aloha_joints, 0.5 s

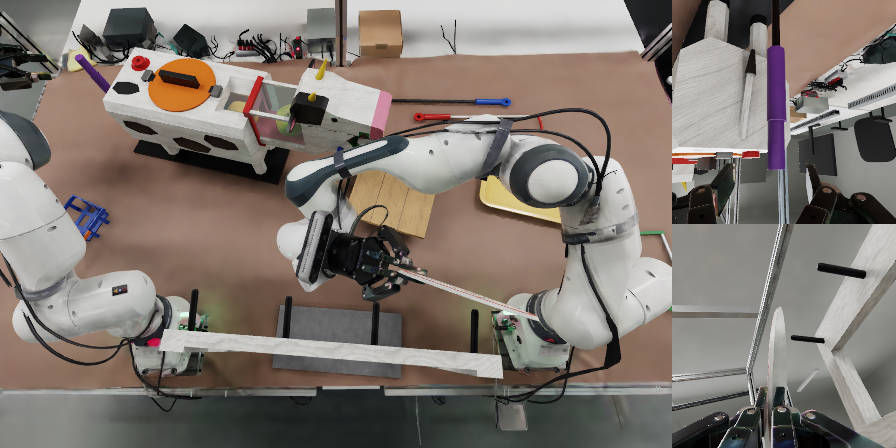R joints 26 54 62 -96 69 39 -64, 16 -98 553, -38 -66 65, -92 29 -24, 5. L joints 14 41 47 -73 -81 65 -57, 624 794 368, 38 -82 -42, 91 42 1, 59. Camera -85 10 1040, 35 2 -94, 0 -100 -2
[0.247, 0.717, 0.816, -1.278, -1.421, 1.134, -1.000, 0.70, 0.450, 0.947, 1.076, -1.683, 1.204, 0.682, -1.109, 0.06]

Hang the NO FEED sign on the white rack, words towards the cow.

[0.247, 0.717, 0.816, -1.278, -1.421, 1.134, -1.000, 0.70, 0.449, 0.940, 1.076, -1.705, 1.205, 0.687, -1.116, 0.00]
